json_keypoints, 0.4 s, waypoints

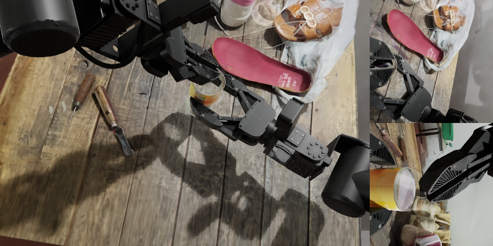R 445 -24 114, 48 86 -16, 87 -48 0, 65. L 444 -26 190, 20 -68 -71, -96 -29 0, 15. Camera 153 28 710, 33 -4 -94, 15 -98 9
{"right": {"points": [387.8, -127.9, 133.2, 407.9, -3.7, 113.6, 482.5, -45.0, 114.0]}, "left": {"points": [420.4, 55.3, 274.9, 427.7, -30.9, 189.8, 461.3, -20.9, 189.8]}}

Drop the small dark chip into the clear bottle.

{"right": {"points": [387.9, -128.1, 133.3, 410.2, -5.1, 113.8, 480.3, -43.9, 114.2]}, "left": {"points": [417.8, 54.2, 258.5, 431.4, -30.3, 173.8, 450.7, -24.7, 173.7]}}
